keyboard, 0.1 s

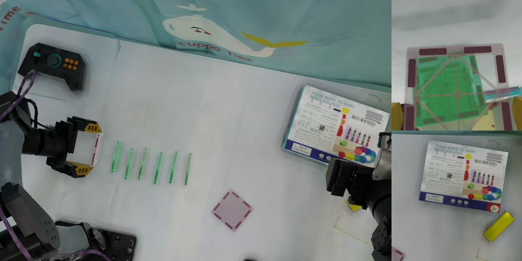R 309 784 -1, 9 89 46, 99 -2 -17, 93. L -231 1015 46, 68 73 -7, 22 -11 97, 74. Camera 1087, 1 100 9, 100 -1 0

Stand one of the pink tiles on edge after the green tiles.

L> x12
